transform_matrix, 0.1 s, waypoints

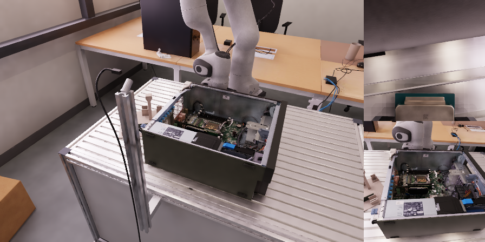R 171 15 27, 0 0 -100, 31 -95 0, 45. Camera 958 737 702, -49 -64 -59, -79 61 0
matrix: 0.949 0.314 0.002 0.171 0.314 -0.949 -0.004 0.015 0.000 0.005 -1.000 0.027; gripper: 0.045

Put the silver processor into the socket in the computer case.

matrix: 0.950 0.311 0.002 0.180 0.311 -0.950 0.002 -0.055 0.003 -0.001 -1.000 0.037; gripper: 0.041
